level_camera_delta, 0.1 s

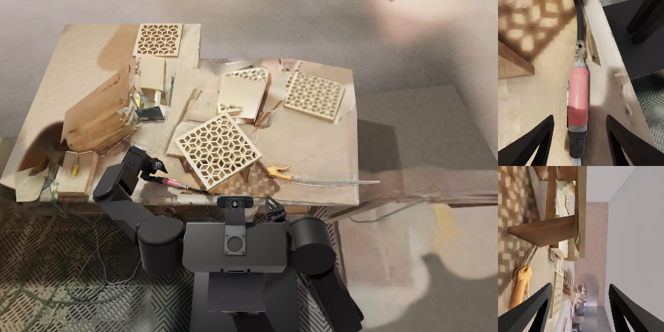R 69 1162 436, -42 0 91, 0 -100 1, 59. L -416 1293 608, 56 82 -16, -29 0 -96, 54. Camera 1359, -1 89 46, 100 1 0

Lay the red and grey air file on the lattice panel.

R500500500500500500501 L519524499499503498502
